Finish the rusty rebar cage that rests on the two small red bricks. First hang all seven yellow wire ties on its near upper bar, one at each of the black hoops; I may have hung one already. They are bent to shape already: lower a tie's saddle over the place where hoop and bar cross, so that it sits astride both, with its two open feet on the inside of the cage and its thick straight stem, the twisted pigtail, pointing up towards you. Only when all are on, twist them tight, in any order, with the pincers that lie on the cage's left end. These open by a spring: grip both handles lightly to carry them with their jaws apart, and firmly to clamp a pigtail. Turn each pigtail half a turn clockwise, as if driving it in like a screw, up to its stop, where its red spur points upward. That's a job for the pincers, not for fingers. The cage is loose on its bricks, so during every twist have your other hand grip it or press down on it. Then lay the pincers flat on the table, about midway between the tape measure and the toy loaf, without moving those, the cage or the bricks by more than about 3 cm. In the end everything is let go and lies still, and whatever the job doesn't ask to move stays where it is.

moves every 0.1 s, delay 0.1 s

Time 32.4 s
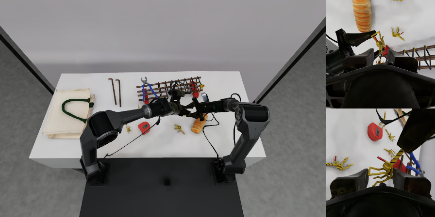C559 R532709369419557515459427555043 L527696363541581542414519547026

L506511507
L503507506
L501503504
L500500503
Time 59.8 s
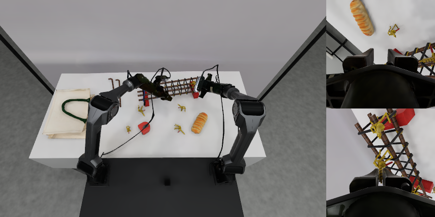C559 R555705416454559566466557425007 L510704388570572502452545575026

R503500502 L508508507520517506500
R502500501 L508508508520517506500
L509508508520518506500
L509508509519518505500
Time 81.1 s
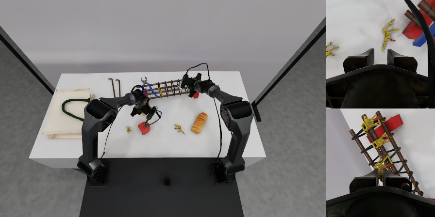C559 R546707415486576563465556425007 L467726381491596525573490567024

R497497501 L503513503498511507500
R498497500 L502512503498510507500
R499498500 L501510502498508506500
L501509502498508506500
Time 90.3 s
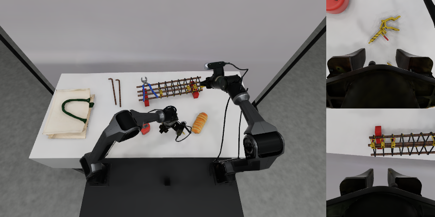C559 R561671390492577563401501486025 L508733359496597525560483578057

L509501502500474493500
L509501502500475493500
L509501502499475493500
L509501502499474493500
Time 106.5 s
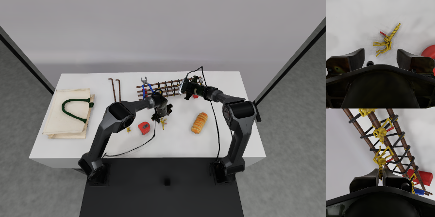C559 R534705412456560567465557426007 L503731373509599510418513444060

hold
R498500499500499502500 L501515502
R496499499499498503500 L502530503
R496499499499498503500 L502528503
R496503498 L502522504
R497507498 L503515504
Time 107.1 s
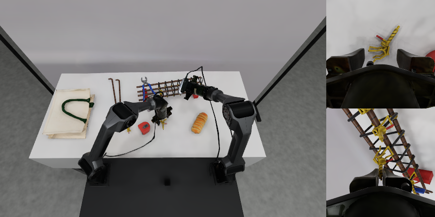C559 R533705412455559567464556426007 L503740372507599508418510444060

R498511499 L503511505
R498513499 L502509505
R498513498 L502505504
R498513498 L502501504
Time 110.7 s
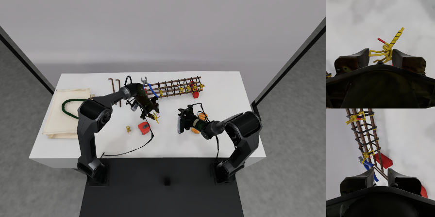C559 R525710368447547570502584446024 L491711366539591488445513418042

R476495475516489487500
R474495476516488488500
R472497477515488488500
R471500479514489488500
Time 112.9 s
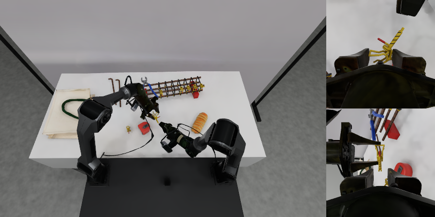C559 R501709350436537567540591489024 L491711366539591488445513418042

hold
hold
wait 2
R493504508501500499500
R486507516502499499500
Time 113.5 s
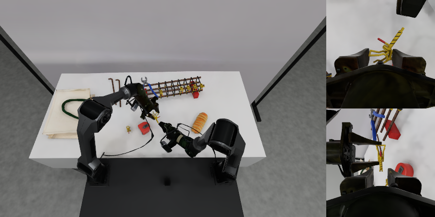C559 R500709350435536567540591490024 L491711366539591488445513418042

R484508517
R487508516
R491505510
R494504507
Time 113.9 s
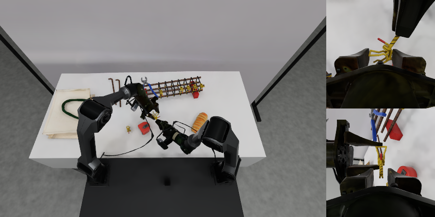C559 R496711355436535568540591491024 L491711366539591488445513418042

R497502504
R499502502
R500502500500499499481
R500502500499499499481
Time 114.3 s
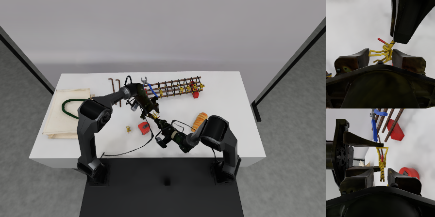C559 R494712357436535568540591491014 L491711366539591488445513418042

R500502500499499499492
hold
hold
hold
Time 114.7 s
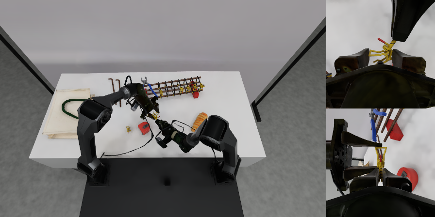C559 R495712357436535568541591491007 L491711366539591489445513417042

L500500499500500500519
L500500499500500500519
L500500499500500500513
R500498500
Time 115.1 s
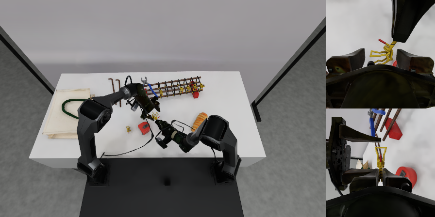C559 R494713356435537567542590491007 L492711366539591488445513418060

R500497500
R500497500
R500498500
R500498500 L493487502
R500498500 L487474503
R500498500 L488477502
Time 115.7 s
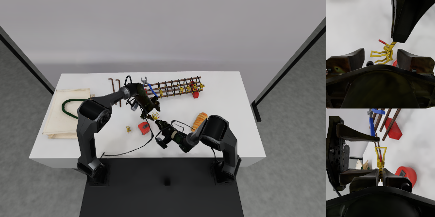C559 R494713356435537567542590491007 L491708366540591488444513418061

R503494505498504504500 L478485496504497503500
R505491510496507507500 L468495489507494506500
R507489514494510510500 L460500484508492508500
R510490518492512511500 L458503484512492508464
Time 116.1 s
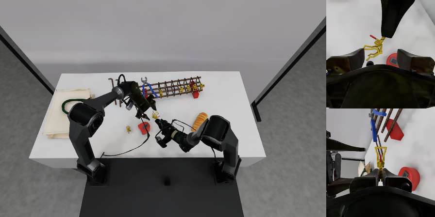C559 R495710358436534569536592487007 L483703361537593493447515417061

R512492519490512511500 L458504484514492507464
R511494517491511510500 L463504488514493506477
R511495519490512511500 L464507489517494505495
R512494521489514513500 L464509489520494505500
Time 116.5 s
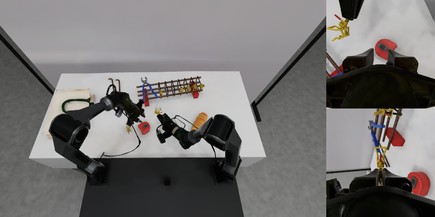C559 R497708363440533573524594476007 L472703355531595507451523416026

R514494523487515515500 L465515489523496505500
R515495524487516515500 L467518492524498504500
R514497523487515515500 L472525496523500500500
R513498522488514514500 L477531499522501497500
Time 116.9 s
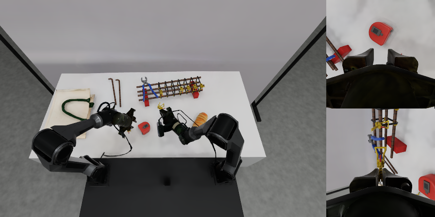C559 R501705371448534578502592461007 L460709349525591533453541422026

R511499517491511511500 L484527501517502496500
R510499515492510511500 L482524499513498493500
R510499515492510511500 L478525496509495492500
R509499516492510511500 L476526493507493492500
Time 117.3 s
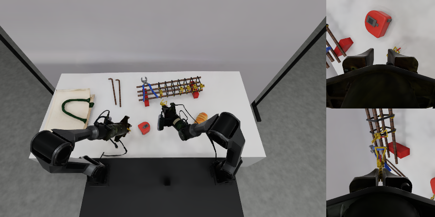C559 R504705375453535581485587454007 L452718347529583548457556429026

R511498518490512513500 L485517494504496494500
R513498521489513515500 L494507498503499497500
R514498523489515517500 L499502500
R514498523489515517500 L500503499
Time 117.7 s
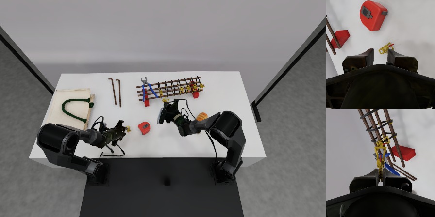C559 R507704381459537583466579449007 L449722346530579553464561430026

R514498523489515518500 L500504498
R515500523489515518500 L500504497
R515500522489515518500 L500503498
R514501522490515518500 L500502499
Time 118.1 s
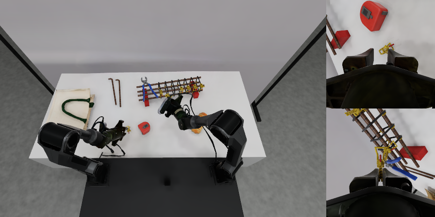C559 R511702389466538586443564449007 L449722346531580552463561429026

R514503522490514518500
R514504522490514518500
R514506522489514518500
R514507522489514518500
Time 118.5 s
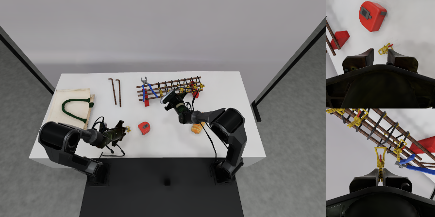C559 R514700396472539588423545455007 L449723346531580552463560430026

R514509522489514518500
R514510522490514518500
R513511521490513517500
R512512518491511515500
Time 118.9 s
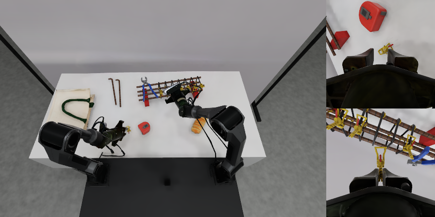C559 R517700402477542588411527464007 L449723346531580552463560430026

R510512515492509513500
R508513512493507510500
R506512510494506508500
R505512508495505506500
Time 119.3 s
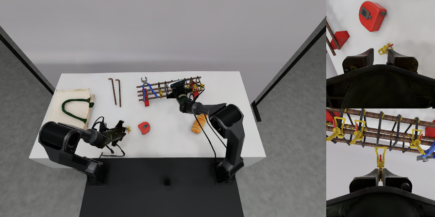C559 R520701407480544587404510473007 L449723346531580552463560430026

R505512508495505506500
R506512508495505506500
R506512508495505506500
R504511505496503503500
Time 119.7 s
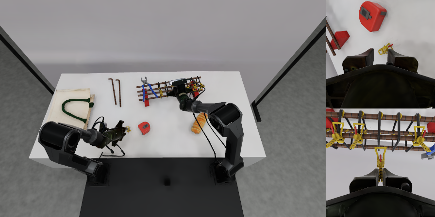C559 R521702409481545587402502478007 L449723346531580552463560430026

R502509502497501501500
R501508501
R501508501
R501508501
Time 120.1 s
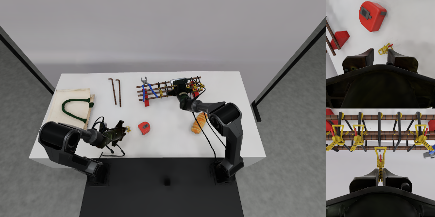C559 R521703410482546587402500479007 L449723346531580552463560430026

R501507500
R501504500
hold
hold
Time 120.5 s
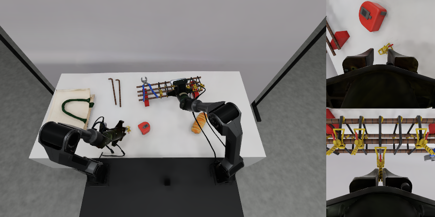C559 R522705410482548586402500480007 L449723346531580552463560430026

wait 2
R499505499 L503513505
R500511499499500499500 L506526511
R500514499 L507526513
R500513500 L506518515503499499500
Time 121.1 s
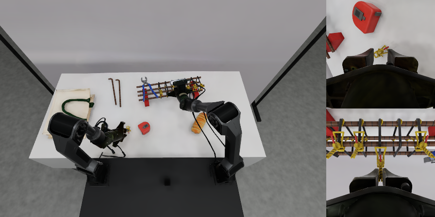C559 R522708410482549585402500479007 L449730346530581549462558428026

R500511501 L506508514503499499500
R500509501 L505504511503499499500
R500508501 L503501508
R500508501 L502500506
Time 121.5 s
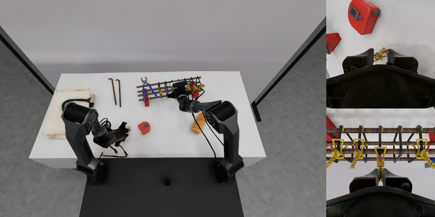C559 R522711410482549585402501479007 L450733348531581551462559429026

R500508500 L502498506502500499480
R500508500 L502498505501500499480
R500506500 L501498505501500499490
R501505500 L501499503
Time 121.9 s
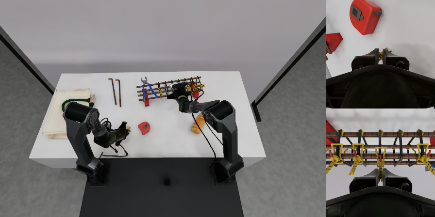C559 R522714410482550585402501479007 L451733349531580552463561430007

R501503500 L499494500
L498489497
R501500499501500500519 L495476492
R501500499501500500519 L492467487
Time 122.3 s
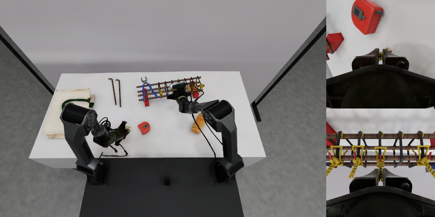C559 R522715411482549585402500479013 L451729349532579553462561431007

R501501499501500500511 L491473485
R501502499 L503481496499502501500
R501502499 L516485510500504502500
L527481522503505501500
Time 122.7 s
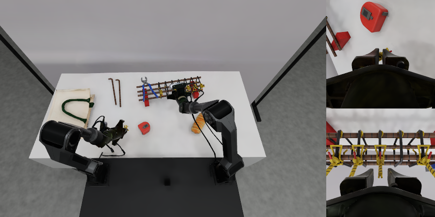C559 R522715411482548586402501479025 L451722347532580551460560431007

L523483521503504500500
R501497493 L522480521504503499500
R502493487 L522477520503502499500
R502489483 L527472523504502498500
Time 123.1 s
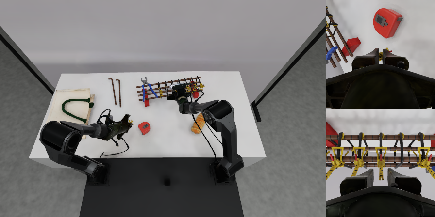C559 R523716409483550585402502480025 L458717355534578552456562435007

R500485487 L521477518503501498500
R500484487 L520475518503501498500
R501484485 L521473519503501498500
R502484482 L525468522504501497500
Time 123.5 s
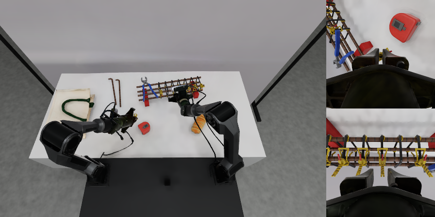C559 R524713404483550585402501479025 L465710361535577554456564437007

R500485487 L520474517504500497500
R514474489496499504500 L525468521504500497500
R528462489491497508500 L532461527503500497500
R539454487487497508500 L540455534503499497500
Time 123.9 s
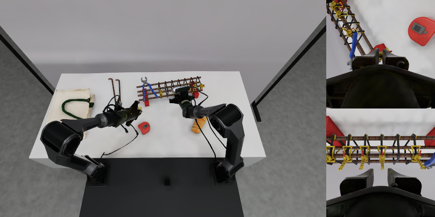C559 R528706400480552583402497479025 L473701369538573557457568441007

R543453486486498505500 L543455537502499496500
R537460485487498501500 L538465533
R531465487489499500500 L533474529499499499500
R527467489491499499500 L531480525497499499500
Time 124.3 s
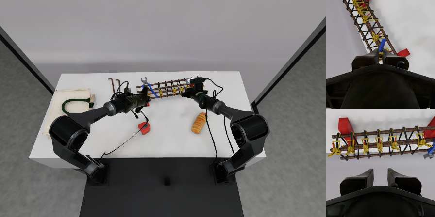C559 R541693396477562575403489479025 L486688382540571559460571442007

R519476492494499499500 L522487517
R519474492494500498500 L523492518497499499500
R522472491494500496500 L527497521496499500500
R526466490493501495500 L533498526495499500500
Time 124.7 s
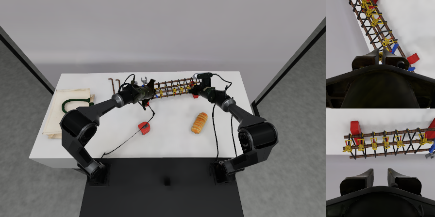C559 R548686394478568570403490480025 L493686390539573557461569439007

R520473492495501496500 L525497518496499500500
R520474491495503494500 L523504516495499500500
R522473491494504492500 L524512518494499500500
R526470490493506491500 L527516521493499501500
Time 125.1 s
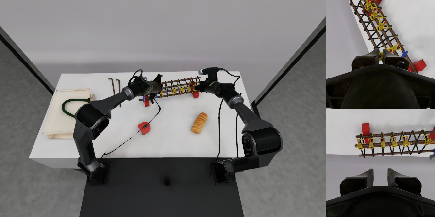C559 R555678392485574565402496482025 L501688397537576553461565434007

R522474492495505493500 L521512515495499501500
R513483493497503497500 L517512510496500501500
R505491495 L514511508497500500500
R502493497 L513510507497500500500
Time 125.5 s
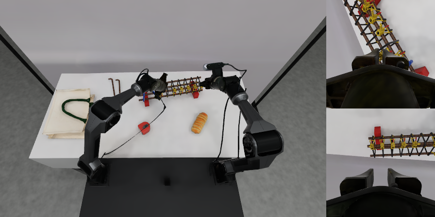C559 R560673391492578562401501486025 L507695403535580549461560430007

R501493498 L511509506
R500493498 L510506504498500500500
R500493498 L509503504
R500493499 L509501503
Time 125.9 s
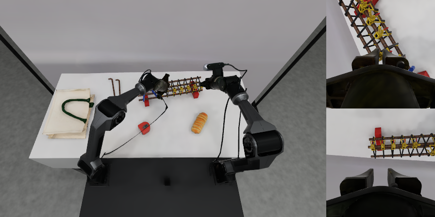C559 R560673390492578562401501487025 L509700405534582547460558429007

R500495499 L508500502499500499500
R499498499 L508501502
L508501502498500499500
L507499501
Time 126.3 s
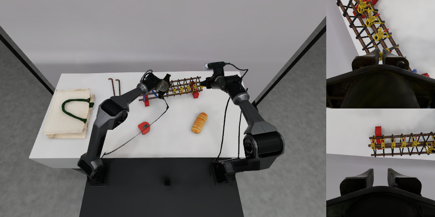C559 R561671390492577563401501487025 L511702406534582546460557428007

L505497500
L503495499
L503494499
L503494499
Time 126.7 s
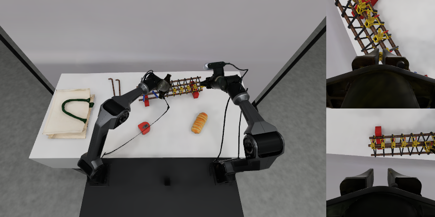C559 R561671390492577563401501487025 L511702407534583545461556427007

L503494499
L503495499
L502496499
L501496499
L501497500
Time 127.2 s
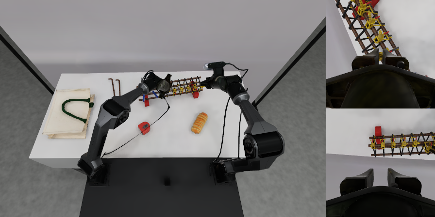C559 R561671390492577563401501487025 L512702406534583545461556427007

L500497500
L500497500
L500498500
hold
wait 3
